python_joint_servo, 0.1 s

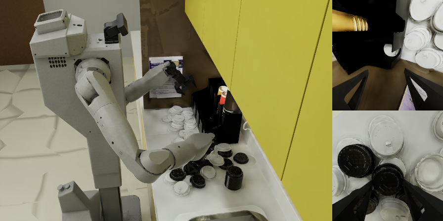R joints -46 -56 73 96 11 20 78, 456 -235 39, -29 20 -94, 56 83 0, 72. L joints 0 6 10 -118 -83 -6 82, 549 318 173, 60 5 -80, -80 2 -60, 87. Camera 126 -1529 1305, 12 82 -56, 99 -15 0
right.servo_j([-0.796, -0.974, 1.268, 1.675, 0.199, 0.357, 1.360])
right.gripper.move(0.072)
left.servo_j([0.008, 0.103, 0.166, -2.058, -1.454, -0.102, 1.431])
left.gripper.move(0.087)

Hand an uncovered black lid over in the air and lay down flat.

right.servo_j([-0.820, -0.988, 1.247, 1.718, 0.160, 0.325, 1.406])
right.gripper.move(0.067)
left.servo_j([-0.125, 0.070, 0.147, -2.162, -1.429, -0.132, 1.312])
left.gripper.move(0.079)
